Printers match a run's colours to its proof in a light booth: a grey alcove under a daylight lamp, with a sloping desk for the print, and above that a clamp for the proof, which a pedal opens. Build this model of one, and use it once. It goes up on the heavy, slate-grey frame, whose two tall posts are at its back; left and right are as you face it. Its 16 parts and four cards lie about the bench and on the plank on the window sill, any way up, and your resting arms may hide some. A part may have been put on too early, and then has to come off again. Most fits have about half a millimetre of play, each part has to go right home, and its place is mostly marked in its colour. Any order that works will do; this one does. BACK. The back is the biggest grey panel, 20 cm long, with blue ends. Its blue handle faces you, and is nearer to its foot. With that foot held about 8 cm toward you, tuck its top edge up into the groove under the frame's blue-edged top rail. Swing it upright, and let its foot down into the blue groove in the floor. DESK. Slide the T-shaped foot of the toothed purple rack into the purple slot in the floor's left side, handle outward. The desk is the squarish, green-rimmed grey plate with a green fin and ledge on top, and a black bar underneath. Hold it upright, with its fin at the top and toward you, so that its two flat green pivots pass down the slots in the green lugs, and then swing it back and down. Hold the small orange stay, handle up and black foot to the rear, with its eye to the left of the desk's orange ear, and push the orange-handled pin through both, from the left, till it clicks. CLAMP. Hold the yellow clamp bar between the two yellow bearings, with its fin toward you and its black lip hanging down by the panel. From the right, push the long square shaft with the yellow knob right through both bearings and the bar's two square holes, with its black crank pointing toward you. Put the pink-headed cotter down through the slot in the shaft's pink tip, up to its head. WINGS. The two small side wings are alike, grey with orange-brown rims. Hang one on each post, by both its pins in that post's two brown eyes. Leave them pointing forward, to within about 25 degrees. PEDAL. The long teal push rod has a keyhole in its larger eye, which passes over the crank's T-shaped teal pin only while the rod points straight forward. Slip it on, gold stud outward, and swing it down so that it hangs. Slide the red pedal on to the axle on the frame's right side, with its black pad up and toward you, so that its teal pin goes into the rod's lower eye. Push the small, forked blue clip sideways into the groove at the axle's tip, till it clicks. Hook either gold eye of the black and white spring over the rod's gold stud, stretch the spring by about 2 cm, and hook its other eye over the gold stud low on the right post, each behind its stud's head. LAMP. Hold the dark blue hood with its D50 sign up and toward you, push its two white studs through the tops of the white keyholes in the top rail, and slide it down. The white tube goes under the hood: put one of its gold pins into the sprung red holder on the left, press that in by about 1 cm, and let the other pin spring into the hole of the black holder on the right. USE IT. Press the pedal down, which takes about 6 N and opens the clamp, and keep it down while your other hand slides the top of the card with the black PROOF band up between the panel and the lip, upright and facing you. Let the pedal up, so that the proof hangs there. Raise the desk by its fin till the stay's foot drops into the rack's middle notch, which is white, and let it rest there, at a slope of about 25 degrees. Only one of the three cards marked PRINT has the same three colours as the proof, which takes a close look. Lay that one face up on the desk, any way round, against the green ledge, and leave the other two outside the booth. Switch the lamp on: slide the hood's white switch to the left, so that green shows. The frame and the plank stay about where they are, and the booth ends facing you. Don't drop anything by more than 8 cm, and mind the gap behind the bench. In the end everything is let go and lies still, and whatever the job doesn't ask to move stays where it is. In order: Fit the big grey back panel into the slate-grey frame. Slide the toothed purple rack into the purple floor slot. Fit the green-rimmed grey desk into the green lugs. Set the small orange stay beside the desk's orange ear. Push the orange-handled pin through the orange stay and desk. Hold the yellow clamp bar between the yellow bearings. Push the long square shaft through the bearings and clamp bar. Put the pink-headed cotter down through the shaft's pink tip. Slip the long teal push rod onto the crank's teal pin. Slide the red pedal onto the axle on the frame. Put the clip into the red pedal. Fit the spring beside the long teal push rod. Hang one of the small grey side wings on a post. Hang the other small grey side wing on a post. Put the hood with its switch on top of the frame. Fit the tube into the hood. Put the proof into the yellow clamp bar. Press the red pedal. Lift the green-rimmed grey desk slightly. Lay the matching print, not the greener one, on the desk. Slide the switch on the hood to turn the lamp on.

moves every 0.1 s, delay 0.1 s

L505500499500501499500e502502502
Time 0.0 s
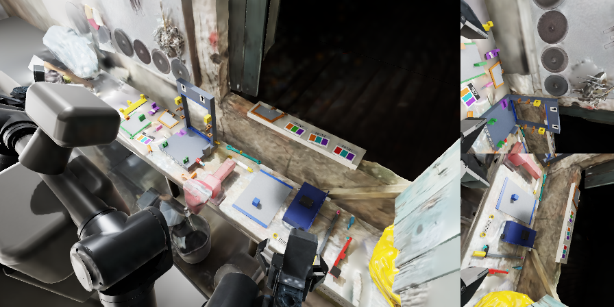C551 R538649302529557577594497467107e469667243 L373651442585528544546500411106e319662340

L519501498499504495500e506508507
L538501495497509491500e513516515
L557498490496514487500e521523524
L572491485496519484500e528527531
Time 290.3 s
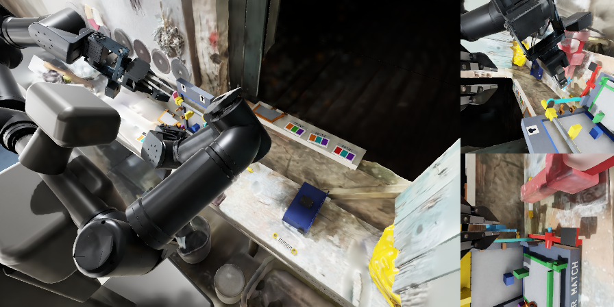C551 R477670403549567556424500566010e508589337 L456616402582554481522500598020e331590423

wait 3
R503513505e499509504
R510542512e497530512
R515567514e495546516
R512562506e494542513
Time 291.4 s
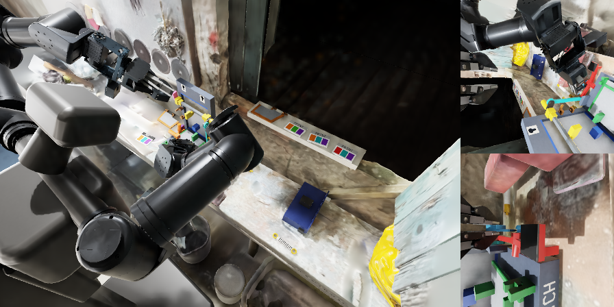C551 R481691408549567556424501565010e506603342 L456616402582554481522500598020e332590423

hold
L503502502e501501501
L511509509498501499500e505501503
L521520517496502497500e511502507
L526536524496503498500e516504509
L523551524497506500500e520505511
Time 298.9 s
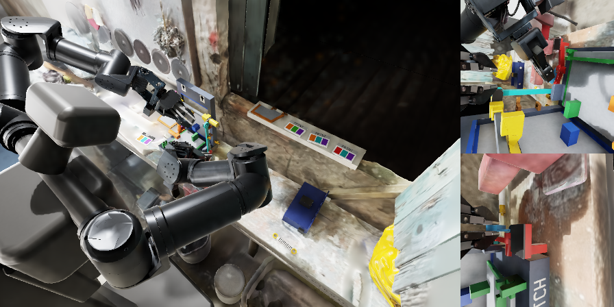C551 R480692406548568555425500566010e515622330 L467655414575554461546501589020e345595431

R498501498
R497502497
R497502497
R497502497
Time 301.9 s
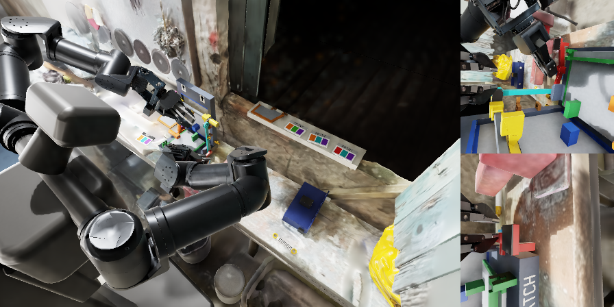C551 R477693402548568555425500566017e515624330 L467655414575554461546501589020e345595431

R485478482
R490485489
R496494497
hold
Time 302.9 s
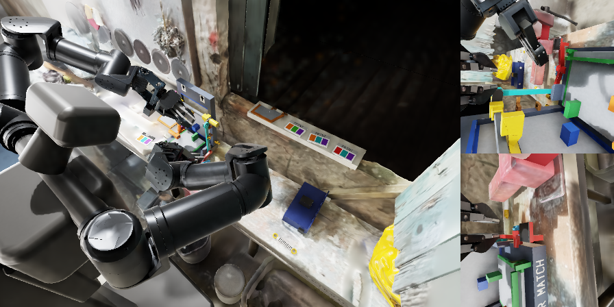C551 R473684397548570553429495571017e515621330 L467655414575554461546501589020e345595431

R492474500505515516500e497491506
R491474497504517518500e497490507
R490474495503518519500e497489507
R489476493503517519500e496489507
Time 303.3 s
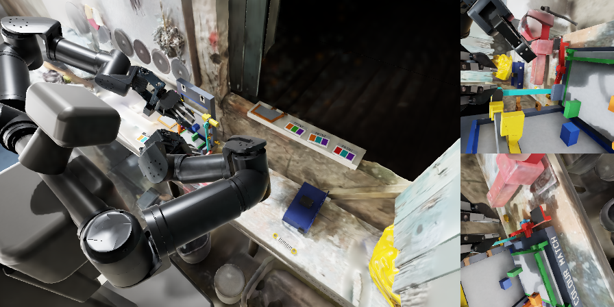C551 R470675396542578546452476585017e514618332 L467655414575554461546501589020e345595431

R489479492502515517500e497490506
R490483491501513514500e497491505
R492487493500510511500e498493504
R495493496500505507500e499495502
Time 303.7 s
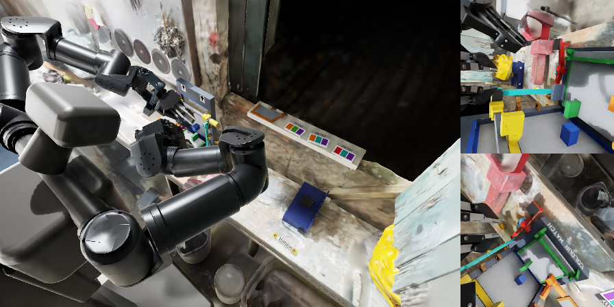C551 R467668392533586539478467592017e513615335 L467655414575554461546501589020e345595431

R498496499500502503500e500498501
hold
hold
hold
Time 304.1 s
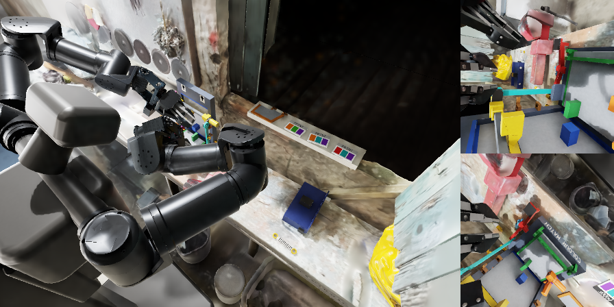C551 R465667391530588538483466592017e513614335 L467655414575554461546501589020e345595431

hold
R508503499499502499500e503499497
R531512493496507497500e510496488
R563522483492514495500e520491474
R591528470490522494500e527487460
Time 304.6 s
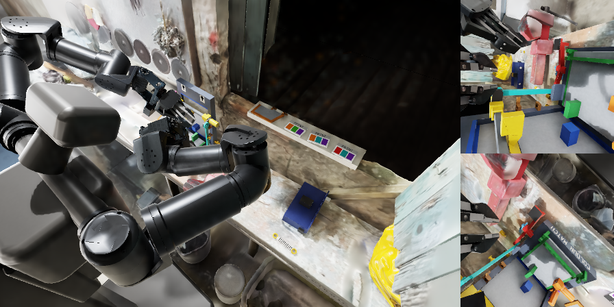C551 R473670390534588532488470595017e516613331 L467655414575554461546501589020e345595431

R608530453488528494500e529485450
R613530434487532495500e528485441
R608527418487534496500e524486436
R595525406488534498500e518488434
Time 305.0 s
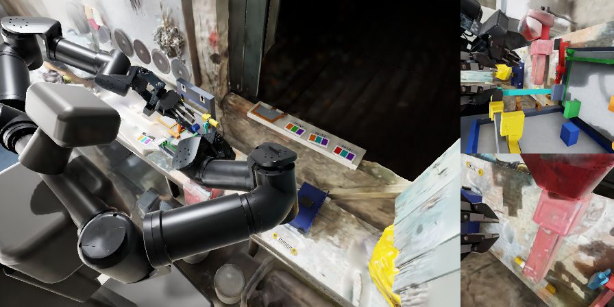C551 R514682369546589500524487596017e526608312 L467655414575554461546501589020e345595431

R575522404491532500500e512491436
R553518411493529502500e506494444
R533514429495523502500e502497457
R518508457497514501500e500499474
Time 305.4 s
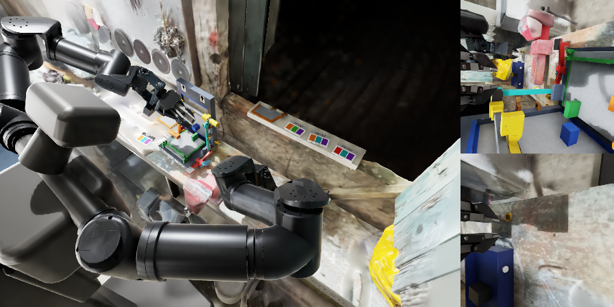C551 R540692333538587470562499579017e531605290 L467655414575554461546501589020e345595431

R507503482499505500500e500500489
R503500496
hold
hold
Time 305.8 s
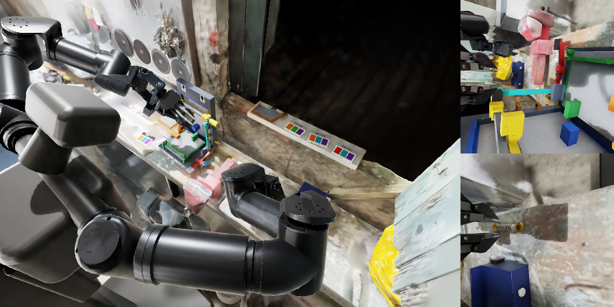C551 R544693326536587466568501573017e531604284 L467655414575554461546501589020e345595431

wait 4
R501504498499500500509
R502507496499500500509
R503509495499500500506
R503509495
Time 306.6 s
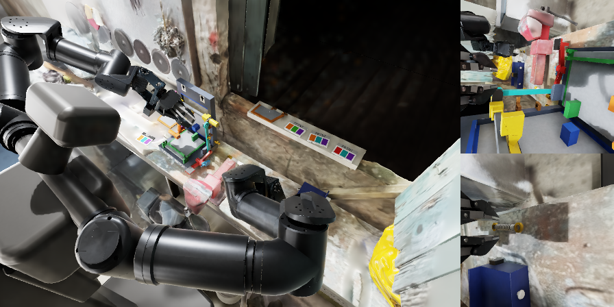C551 R544694325536587466568501573024e531605284 L467655414575554461546501589020e345595431

R502507496
R502507496
R502506497
R502506497
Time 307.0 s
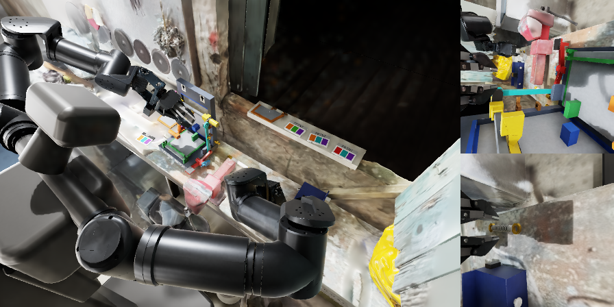C551 R545697324536587465568501574025e531606283 L467655414575554461546501589020e345595431

R502505498
R502505498
R502504498
R502504499
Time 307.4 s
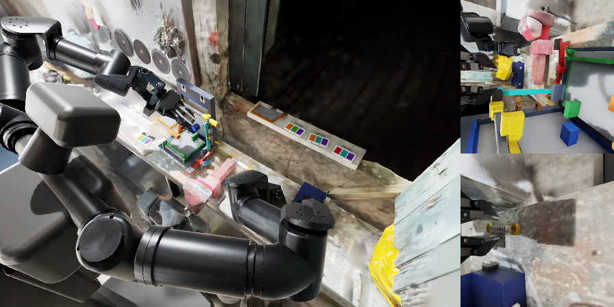C551 R546699323536587465568501574025e531608282 L467655414575554461546501589020e345595431

R502504499
R501503499
R501503498
R501503499
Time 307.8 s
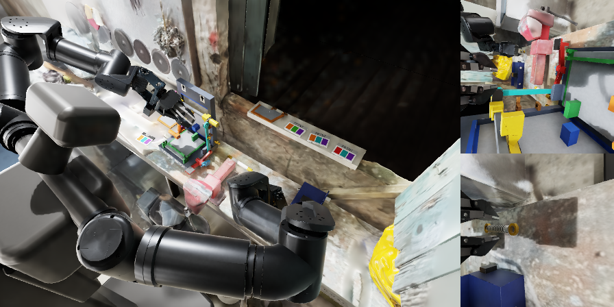C551 R546700322536587465568501574025e531608282 L467655414575554461546501589020e345595431

R501503499
R501502499
R501502499
R501503499e500507496
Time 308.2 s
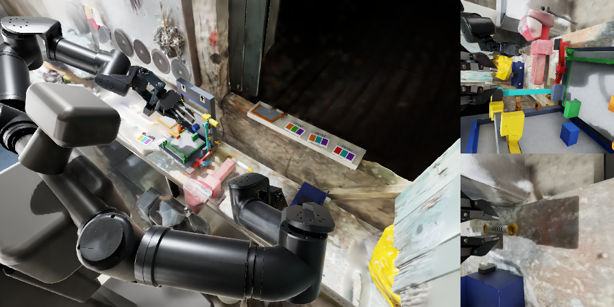C551 R547701322536587465568501574025e531609282 L467655414575554461546501589020e345595431

R501503499e499507496
R500504497
R500502498
R501502499
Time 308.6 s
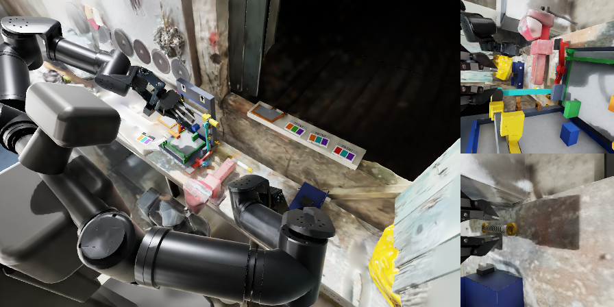C551 R547702322536587465568501574025e530610281 L467655414575554461546501589020e345595431

R501502499
R501502499499501500475
R500501500499501500475
R500501500500500501484
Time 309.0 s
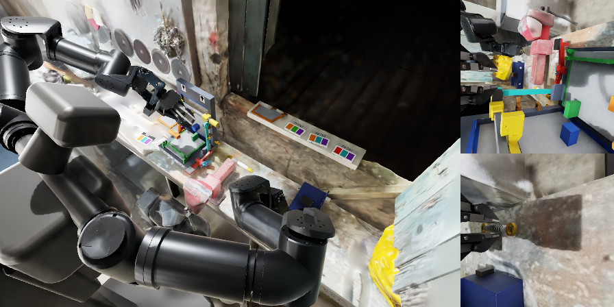C551 R548702321536586465568501573014e530611281 L467655414575554461546501589020e345595431

R500501500500500501489
R500501499500501500489
R500501499500501500489
hold
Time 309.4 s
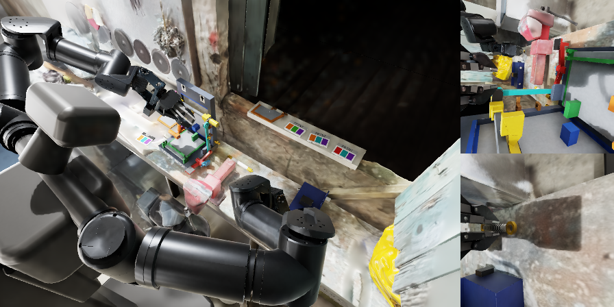C551 R548702321536587465568502573012e530611281 L467655414575554461546501589020e345595431

hold
R499490499
R499480499
R500464504
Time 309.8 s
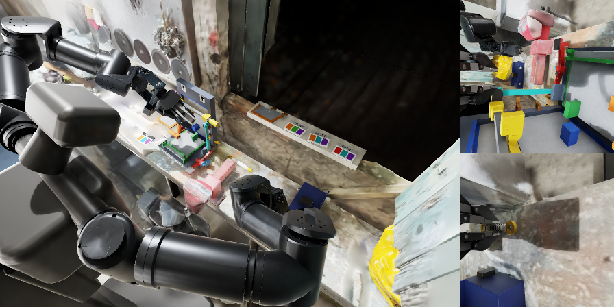C551 R547700321535587464569503573012e530609280 L467655414575554461546501589020e345595431

R500454507
R495453517
R491456524
R494473518
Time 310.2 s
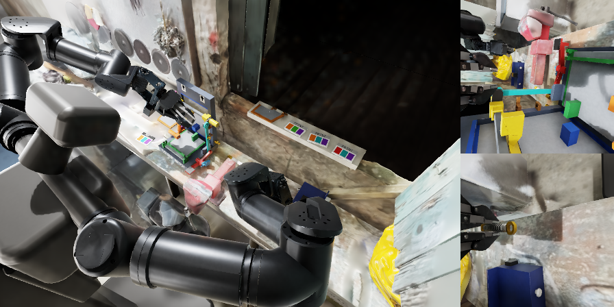C551 R545685324534587463569503572012e530601279 L467655414575554461546501589020e345595431

R499489509
R500498501
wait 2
R500500503500499500490e500499502
R500502508501495501490e500499501
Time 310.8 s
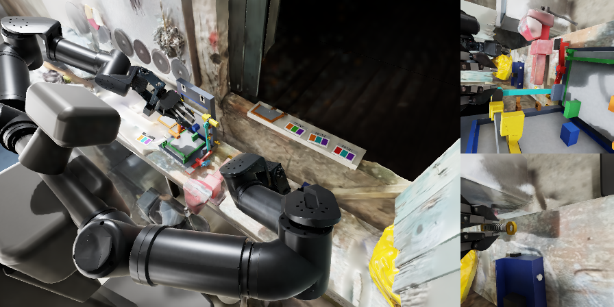C551 R544680327535587465569502573012e530598281 L467655414575554461546501589020e345595431

R501505517504490502490e500498498
R500506526507487504490e499498496
R496508534510484506490e499498495
R491508542514483507490e499498494
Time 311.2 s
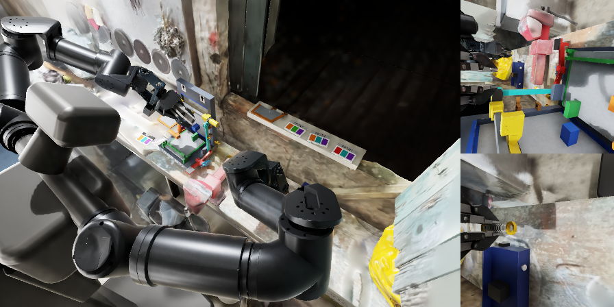C551 R543683335535590476556500583012e530597281 L467655414575554461546501589020e345595431

R483506548517482509490e499498493
R474502554521482511490e499498492
R466496558524483513490e499498492
R460487559526485514490e499498492
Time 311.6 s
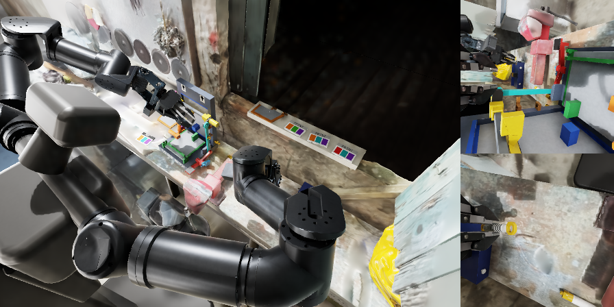C551 R533687355523597509533483593012e529596278 L467655414575554461546501589020e345595431

R458477557527488515490e499498493
R459470552526490515490e499498493
R464465545525493513490e499498494
R470465536521496512490e499498494
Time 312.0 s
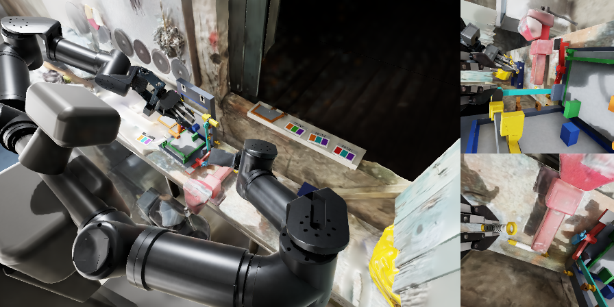C551 R515678377497588547524455586012e529596276 L467655414575554461546501589020e345595431

R478470526516497509490e499499496
R488480516510498505490e499500497
R497491506504500502490e500500498
R501497502
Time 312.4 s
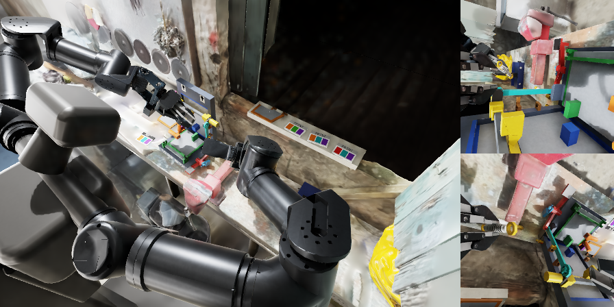C551 R507669386485577562527443577011e529595274 L467655414575554461546501589020e345595431

R501499501
R501499501
R501499500
hold
R497503506501500502490e501500506
R488514521503499508490e504503524
R476528538505499515490e505509546
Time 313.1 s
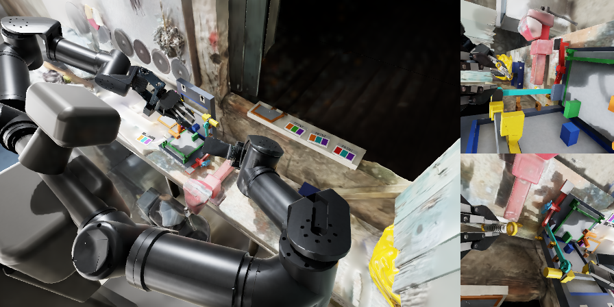C551 R506669389483575564529441576012e529596277 L467655414575554461546501589020e345595431

R467538549507501520490e504518560
R463538552508503522490e499526563
R466533546508504520490e495529555
R477523530505504513490e495522536
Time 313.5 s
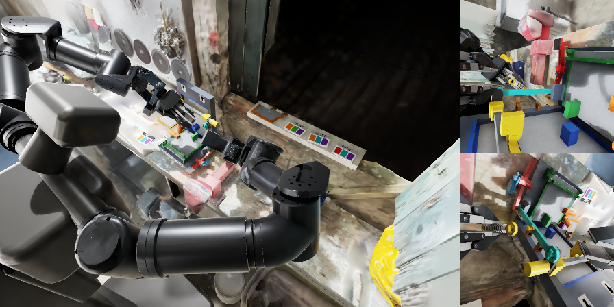C551 R494679409467558574548442566012e530601297 L467655414575554461546501589020e345595431

R488513511501501505490e497511516
R496504502
hold
hold
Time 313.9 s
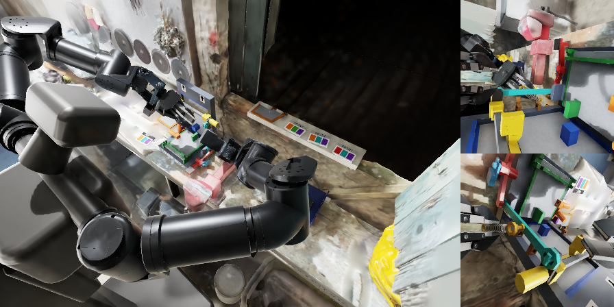C551 R490684414464554577554445564012e529606304 L467655414575554461546501589020e345595431

hold
R499501500
R499502500
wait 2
R500500501
R499500501
R498500502
R498500502
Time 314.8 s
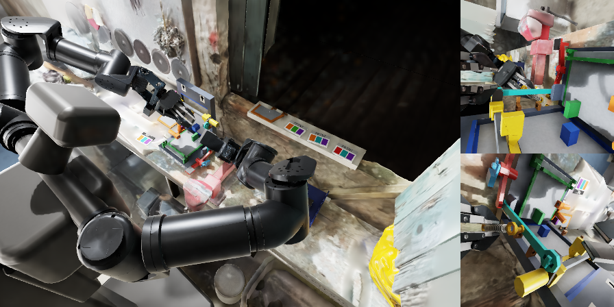C551 R490684414464554576553445564012e528606305 L467655414575554461546501589020e345595431

R498500502
R499500502
R499500502
R499501501
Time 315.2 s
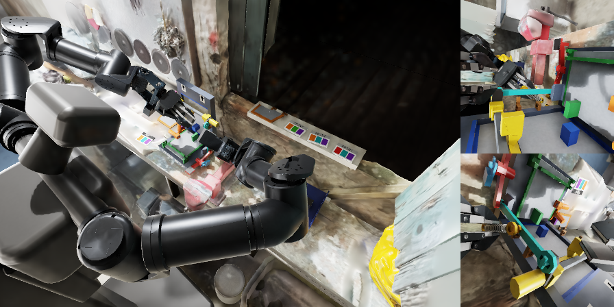C551 R489684415464553576553445564011e528607306 L467655414575554461546501589020e345595431

R499501501
R499500502
R498500502
R499500502
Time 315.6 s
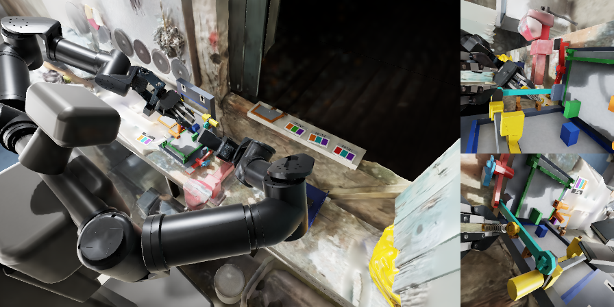C551 R488684415464553576553445564011e528607306 L467655414575554461546501589020e345595431

R499501502
R499501502
R499500501
hold
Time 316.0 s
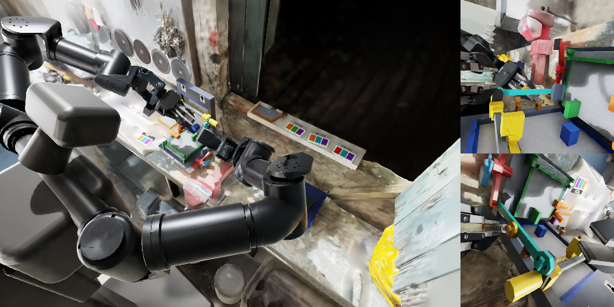C551 R488684416464553576553445564011e528607307 L467655414575554461546501589020e345595431

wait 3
R500501501
hold
R501502501500501499490
R501502500
R500503500
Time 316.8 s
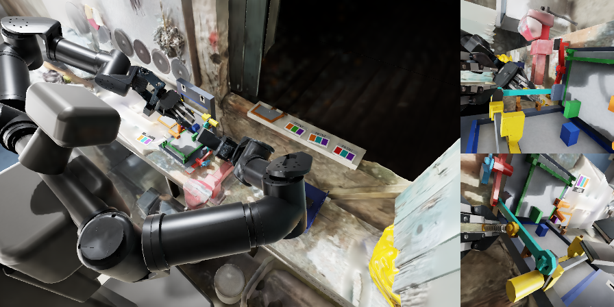C551 R488685416465554577554444563012e528607307 L467655414575554461546501589020e345595431

R501503500
R501504500
R501504501500500501490
R501504501
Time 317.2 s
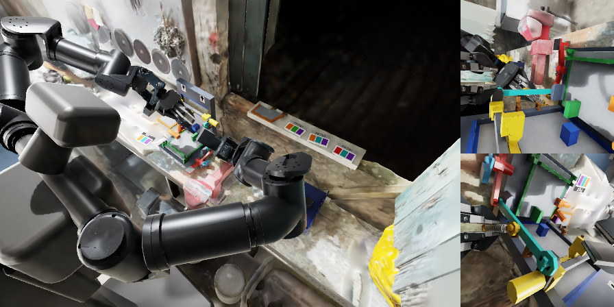C551 R488685417465553577554444563012e528607308 L467655414575554461546501589020e345595431

R501504501500499500490
R501503500
R501504500500500501490
R501503500
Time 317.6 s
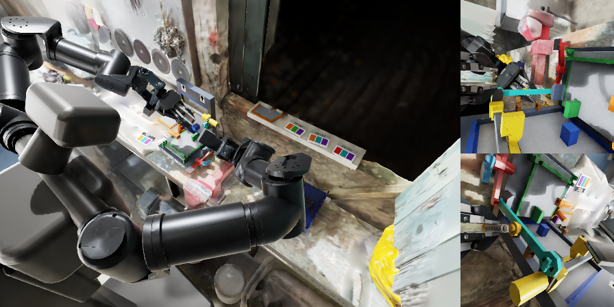C551 R489686417464553577554444563012e528608308 L467655414575554461546501589020e345595431

R502504500
R502504500500499500490
R502504501
R502505500
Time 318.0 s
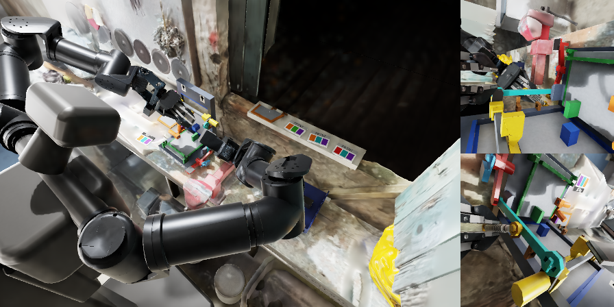C551 R489686417463552577554444563012e528609308 L467655414575554461546501589020e345595431

R502504500
R501503500
R501502499
R501502499
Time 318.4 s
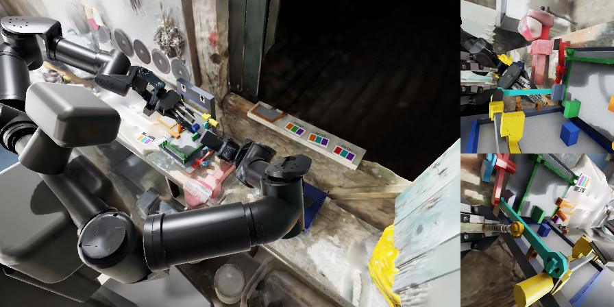C551 R489687418463552577554444563012e527609308 L467655414575554461546501589020e345595431

R501502499
R501502499
R501502499
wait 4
R500501500501500500490
R500502501
R500502501501499502490
R499501502502497503490
R499501502502498503490
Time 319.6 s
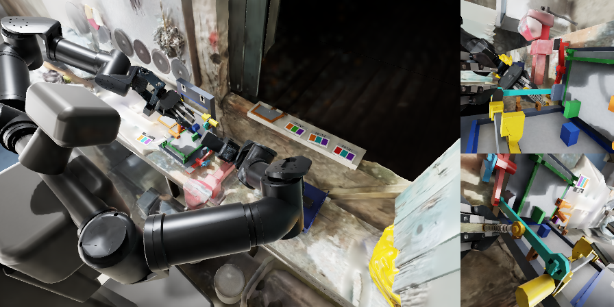C551 R489688418461550577554444563012e527611308 L467655414575554461546501589020e345595431

R499500502502499503490
R500500500500500500490
R500500500500500500490
hold
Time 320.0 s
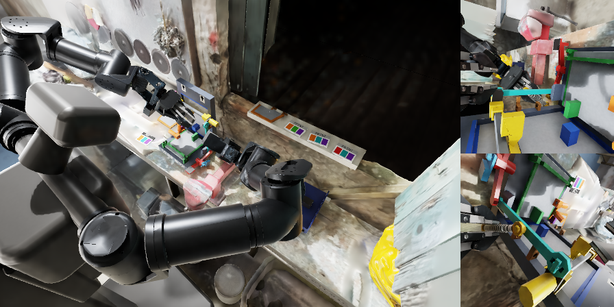C551 R489688418459548577554445563012e527612308 L467655414575554461546501589020e345595431

hold
hold
hold
R501500500499501499490
R502500500498502498490
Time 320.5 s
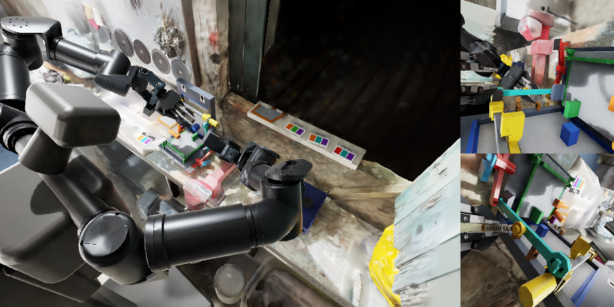C551 R489688418459548577554445563012e527612308 L467655414575554461546501589020e345595431

R503500500499502497490
R503499500
R502499500499501498490
R501499501500500500490
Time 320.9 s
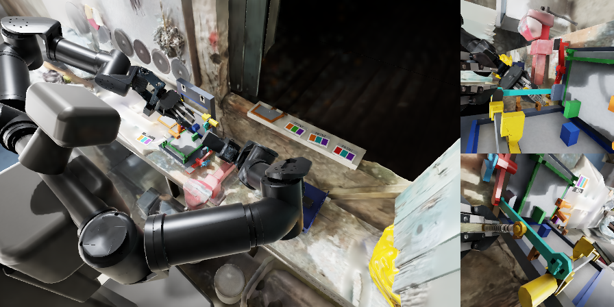C551 R489688418462551577554444563012e527611308 L467655414575554461546501589020e345595431

R499498502502498502490
R500500502503498502490
R500500503503499502490
R499500503503498503490
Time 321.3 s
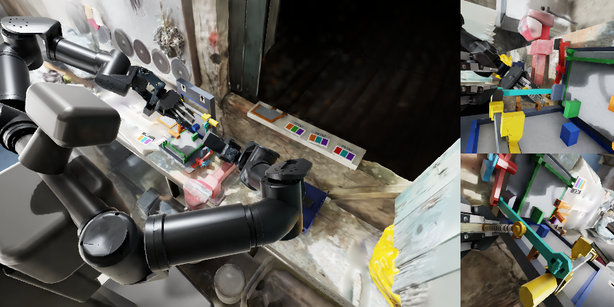C551 R489688418459548577553444564011e527612308 L467655414575554461546501589020e345595431

R500500500500500500490
R500500500500500500490
R500499500
hold
